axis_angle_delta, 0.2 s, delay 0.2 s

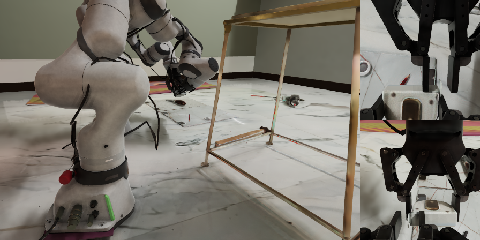R 355 401 190, -29 82 -50, 94 34 1, 26. L 375 437 169, 17 -48 -86, -94 -34 0, 65. Camera 82 -837 431, 21 93 -31, 97 -22 0

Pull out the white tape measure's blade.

right position: -1.9 -0.8 0.0; rotation: 0.09 -0.11 0.99 0.1; gripper: 0.0
left position: 0.0 0.0 0.0; rotation: 0.77 0.17 0.62 0.1; gripper: 2.5
